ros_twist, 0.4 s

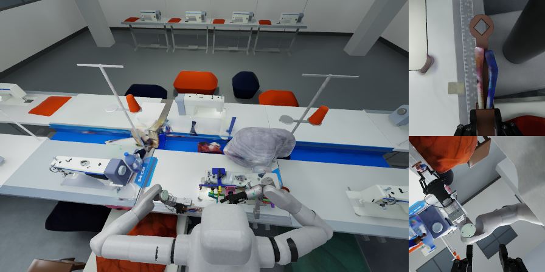R 204 -25 344, -20 90 -40, -81 8 58, 36. L 250 214 63, -8 -49 -87, -99 14 1, 23. Camera -42 72 1210, 64 0 -77, -1 -100 -1

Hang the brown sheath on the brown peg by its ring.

right_twist: {linear: {x: -0.012, y: -0.013, z: 0.012}, angular: {x: 0.00, y: 0.00, z: 0.02}}
right_gripper: {position: 0.036}
left_twist: {linear: {x: 0.000, y: 0.000, z: 0.000}, angular: {x: 0.00, y: 0.00, z: 0.00}}
left_gripper: {position: 0.011}
